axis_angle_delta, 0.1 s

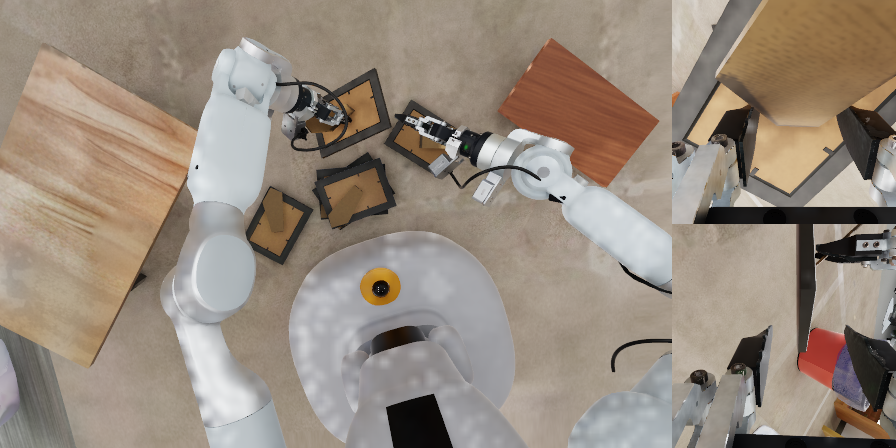R 459 -157 278, 55 60 -58, 35 47 81, 47. L 514 -35 216, -32 -49 -81, 70 46 -55, 47. Camera 467 -19 1162, -20 8 -98, -31 -95 -1

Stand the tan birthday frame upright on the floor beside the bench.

right position: 0.1 0.0 0.3; rotation: 0.42 -0.85 0.30 0.4; gripper: 4.6
left position: 0.3 -0.2 0.1; rotation: -0.85 -0.36 0.39 0.2; gripper: 0.5
